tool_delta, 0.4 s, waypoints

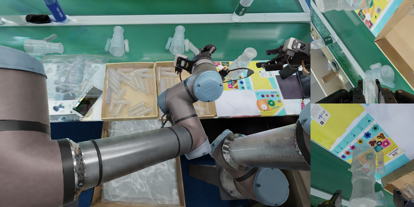R 489 572 432, -47 76 44, -68 0 -73, 87. L 196 539 429, 15 56 82, -59 72 -38, 24. Camera 757, 2 94 35, 100 -2 0

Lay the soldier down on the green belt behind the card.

R501495537500500500501 L500500500500500500476
